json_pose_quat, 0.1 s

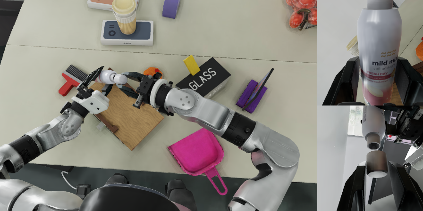R 309 102 211, 33 90 -29, -94 29 -17, 24. L 350 163 144, 92 -40 1, -27 -65 -71, 36. Camera 70 -22 728, 34 6 -94, 16 -99 0
{"right": {"position": [0.309, 0.102, 0.211], "rotation": [0.516, -0.516, 0.617, 0.296], "gripper": 0.024}, "left": {"position": [0.350, 0.163, 0.144], "rotation": [0.133, -0.582, 0.393, -0.699], "gripper": 0.036}}

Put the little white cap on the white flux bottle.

{"right": {"position": [0.310, 0.106, 0.206], "rotation": [0.515, -0.521, 0.613, 0.295], "gripper": 0.000}, "left": {"gripper": 0.000}}
